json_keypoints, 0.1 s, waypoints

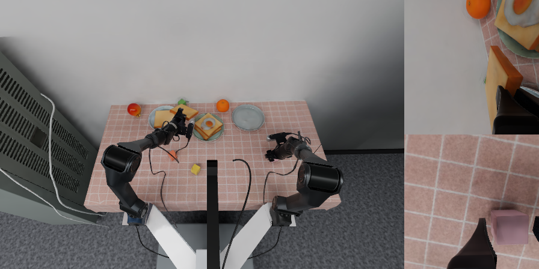R 255 -327 35, 26 5 -96, 22 -98 1, 58. L 431 117 129, 81 -31 -50, -43 26 -86, 7. Camera -194 10 976, 52 2 -85, 0 -100 -2
{"right": {"points": [223.9, -332.5, 151.0, 246.3, -288.4, 34.8, 263.3, -365.0, 35.5]}, "left": {"points": [333.9, 154.1, 188.9, 425.5, 120.7, 117.7, 437.0, 113.7, 140.8]}}

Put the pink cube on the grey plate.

{"right": {"points": [223.5, -332.5, 141.3, 244.1, -288.8, 24.8, 261.0, -364.3, 25.2]}, "left": {"points": [329.0, 120.5, 186.8, 418.0, 76.9, 118.0, 427.8, 69.8, 139.6]}}
